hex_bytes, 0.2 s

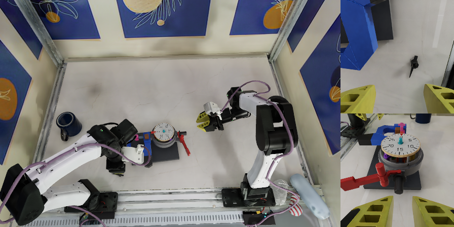R 109 853 453, -92 35 -15, -15 1 99, 17. L -204 880 303, 0 100 5, 6 5 -100, 48. Camera 977, -1 86 51, 100 1 0

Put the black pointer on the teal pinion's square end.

800800800800800800D207A88418637EB7F08948F0
